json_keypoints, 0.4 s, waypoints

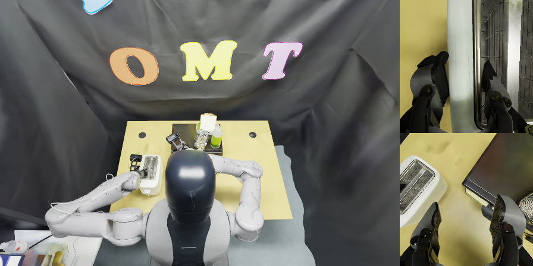R 434 73 361, 62 42 -66, 58 -82 2, 65. L 379 307 165, 59 -4 -80, -7 -100 0, 38. Camera -131 -19 1418, 53 -4 -84, -3 -100 3
{"right": {"points": [360.2, 22.2, 440.4, 409.8, 107.8, 360.3, 458.9, 38.1, 361.6]}, "left": {"points": [307.9, 312.1, 261.8, 377.2, 278.4, 165.4, 381.4, 336.1, 165.6]}}

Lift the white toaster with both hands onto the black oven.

{"right": {"points": [367.7, 78.7, 401.7, 421.2, 160.0, 320.1, 465.6, 89.3, 321.4]}, "left": {"points": [363.9, 320.4, 266.9, 438.1, 319.8, 172.0, 435.6, 339.6, 172.0]}}
